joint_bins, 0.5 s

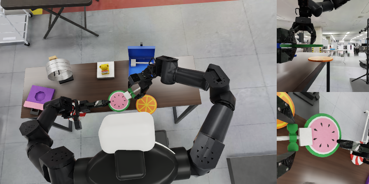R joints -80 -37 106 -90 -32 11 49, 401 -16 91, -21 53 -82, 92 39 1, 68. L joints -40 43 -69 -53 -87 -52 70, 359 124 90, 8 -100 0, -1 0 -100, 7. Camera 38 -32 1269, 30 -2 -95, -11 -99 -1

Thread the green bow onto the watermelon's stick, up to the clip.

128 128 128 128 128 128 128 74 128 128 128 128 128 128 128 0
